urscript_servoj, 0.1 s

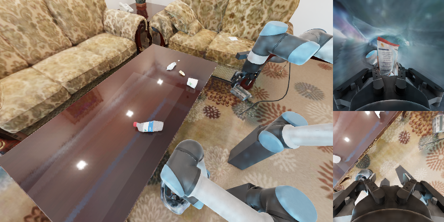R joints -205 -117 116 -89 -90 19, 330 -215 811, 0 0 -100, -69 -73 -1, 85. L joints -181 -7 118 -203 -93 -29, 386 321 110, 2 -6 -100, 46 -88 6, 47. Camera 408 473 1297, 30 -52 -80, -86 -51 1
servoj([-3.5746, -2.0364, 2.0182, -1.5528, -1.5627, 0.3264]) # right
rq_move(0) # right
servoj([-3.1671, -0.1155, 2.0629, -3.5358, -1.6267, -0.5094]) # left
rq_move(115) # left

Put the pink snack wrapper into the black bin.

servoj([-3.1645, -0.1257, 2.0637, -3.5179, -1.6310, -0.5068]) # left
rq_move(56) # left
